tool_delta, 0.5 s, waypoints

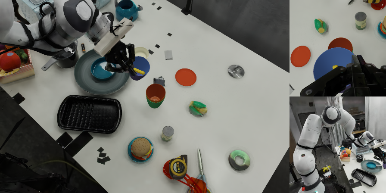R -35 717 473, 57 75 -34, -68 20 -70, 4. Camera 929, 1 88 47, 100 -1 0

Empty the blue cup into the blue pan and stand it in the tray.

R424516458489470512496
